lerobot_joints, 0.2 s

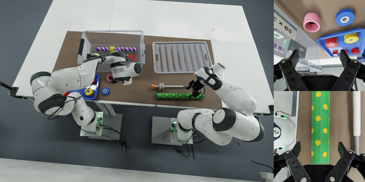R joints 6 -33 -28 -163 3 113 -107, 247 -429 68, -27 36 -89, 96 8 -26, 84. L joints -59 -21 -1 -140 31 95 44, 298 210 187, 24 58 -78, -93 36 -3, 84. Camera -240 -4 1171, 39 2 -92, 7 -100 1
{"right_j1.pos": 6.2, "right_j2.pos": -33.0, "right_j3.pos": -28.1, "right_j4.pos": -162.8, "right_j5.pos": 3.1, "right_j6.pos": 113.2, "right_j7.pos": -107.2, "right_grip.pos": 95, "left_j1.pos": -59.0, "left_j2.pos": -21.3, "left_j3.pos": -1.3, "left_j4.pos": -139.6, "left_j5.pos": 31.1, "left_j6.pos": 95.3, "left_j7.pos": 44.1, "left_grip.pos": 95}

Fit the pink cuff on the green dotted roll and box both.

{"right_j1.pos": 6.1, "right_j2.pos": -32.6, "right_j3.pos": -28.0, "right_j4.pos": -162.2, "right_j5.pos": 3.0, "right_j6.pos": 113.0, "right_j7.pos": -106.8, "right_grip.pos": 94, "left_j1.pos": -58.1, "left_j2.pos": -8.2, "left_j3.pos": -2.0, "left_j4.pos": -142.8, "left_j5.pos": 40.4, "left_j6.pos": 103.1, "left_j7.pos": 36.4, "left_grip.pos": 98}
